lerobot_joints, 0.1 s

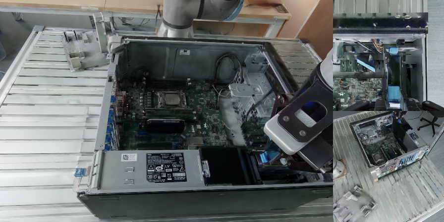R joints 87 -73 92 -110 -89 89, 599 105 182, 0 0 -100, 100 -2 0, 20. Camera 753 -122 494, -62 10 -78, 6 99 8
{"j1.pos": 87.1, "j2.pos": -72.7, "j3.pos": 92.0, "j4.pos": -109.7, "j5.pos": -89.0, "j6.pos": 89.2, "grip.pos": 24}

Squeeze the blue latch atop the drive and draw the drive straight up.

{"j1.pos": 87.1, "j2.pos": -73.5, "j3.pos": 90.3, "j4.pos": -107.3, "j5.pos": -88.9, "j6.pos": 89.2, "grip.pos": 0}
